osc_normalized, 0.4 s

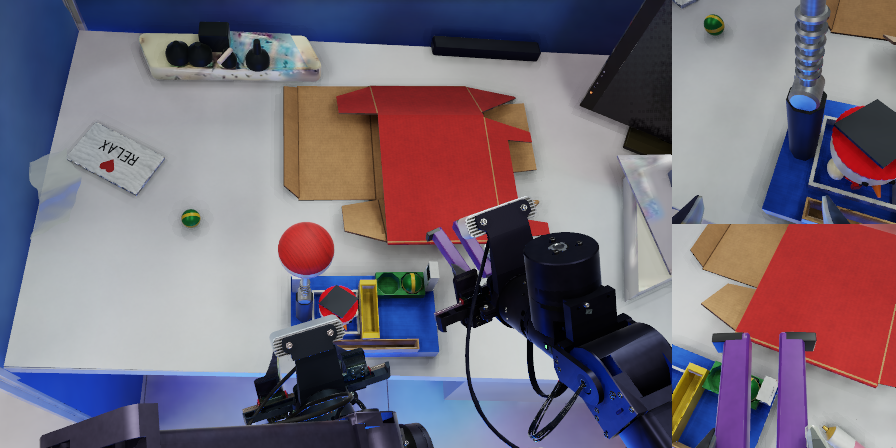R 277 -196 188, 66 27 -70, 38 -93 0, 41. L 201 2 90, 81 28 -52, 31 -95 -3, 58. Camera 6 4 868, 43 -5 -90, -1 -100 5

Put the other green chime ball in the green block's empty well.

[-0.179, 0.218, -0.051, 0.007, -0.012, -0.025, 0.46, -0.014, 0.275, -0.005, -0.018, 0.163, -0.092, -0.31]
